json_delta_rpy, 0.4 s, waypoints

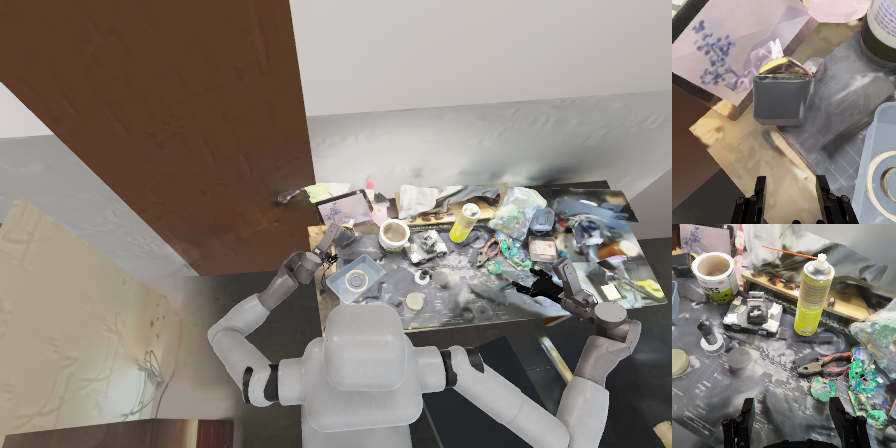R 263 -557 257, 71 37 -60, 48 -88 2, 70. L 473 57 104, 52 -30 -80, -63 -77 -12, 47. Camera -94 43 1344, 49 -1 -87, -7 -100 -2

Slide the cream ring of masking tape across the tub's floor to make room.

{"left": {"position": {"x": -23.0, "y": -47.5, "z": 0.3}, "rotation": {"roll": 7.0, "pitch": 8.3, "yaw": -8.2}, "grip": 0.56}}
